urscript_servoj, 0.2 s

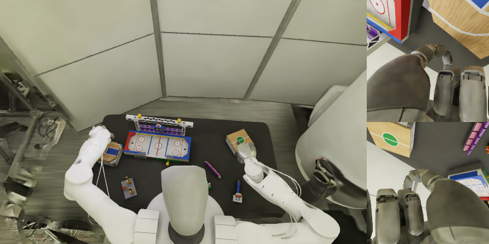R joints 107 -83 -29 123 -111 3 -32, 465 -283 215, 50 -6 -87, -86 9 -50, 0, tips -41 -88 188, -40 -90 189, -28 -73 99, -8 -77 94, 10 -84 84. L joints 94 -58 -27 59 -43 9 -29, 552 490 93, 9 -28 -96, 46 87 -20, 0, tips -41 90 186, -42 95 185, -28 77 99, -7 79 94, 11 85 83. Camera -85 15 1320, 54 2 -84, 7 -100 2
servoj([1.8749, -1.4411, -0.5090, 2.1522, -1.9375, 0.0545, -0.5541]) # right
rq_move(255) # right
set_thumb([-0.041, -0.088, 0.188]) # right
set_index([-0.040, -0.090, 0.189]) # right
set_middle([-0.028, -0.073, 0.099]) # right
set_ring([-0.008, -0.077, 0.094]) # right
set_little([0.010, -0.084, 0.084]) # right
servoj([1.6379, -1.0134, -0.4682, 1.0302, -0.7508, 0.1486, -0.5125]) # left
rq_move(255) # left
set_thumb([-0.041, 0.090, 0.186]) # left
set_index([-0.042, 0.095, 0.185]) # left
set_middle([-0.028, 0.077, 0.099]) # left
set_ring([-0.007, 0.079, 0.094]) # left
set_little([0.011, 0.085, 0.083]) # left

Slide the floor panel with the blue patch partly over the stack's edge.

servoj([1.6243, -1.0054, -0.4684, 1.0189, -0.7484, 0.1417, -0.5035]) # left
